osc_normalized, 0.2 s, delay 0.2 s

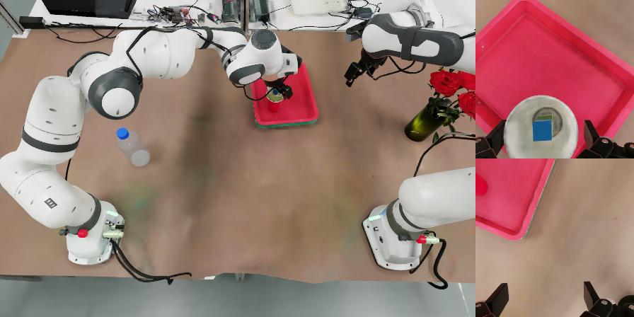R 443 -396 261, 0 0 -100, 52 -85 0, 88. L 493 -131 135, 25 -24 -94, -69 -73 0, 87. Camera -239 5 1034, 43 2 -90, 2 -100 -1

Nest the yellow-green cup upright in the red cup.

[0.000, 0.000, 0.000, 0.000, 0.000, 0.000, -1.00, 0.001, 0.024, 0.207, 0.000, 0.000, 0.000, -1.00]
